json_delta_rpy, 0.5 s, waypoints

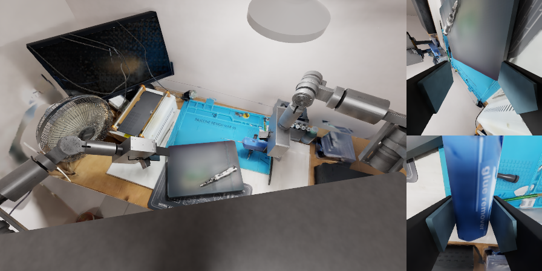R 372 -306 99, 2 3 -100, 93 -36 0, 38. L 393 102 112, 8 -75 -66, 13 66 -74, 58. Base. Head -9 60. Camera 76 -10 769, 49 -7 -87, -15 -99 0

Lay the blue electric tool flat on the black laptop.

{"right": {"position": {"x": 15.0, "y": 58.7, "z": -12.9}, "rotation": {"roll": -1.5, "pitch": -0.6, "yaw": 2.8}, "grip": 0.39}, "left": {"grip": 0.70}, "base": {"forward": 0.0, "left": 0.0, "turn_left": -0.1}, "head": {"pan": 0.0, "tilt": -0.2}}
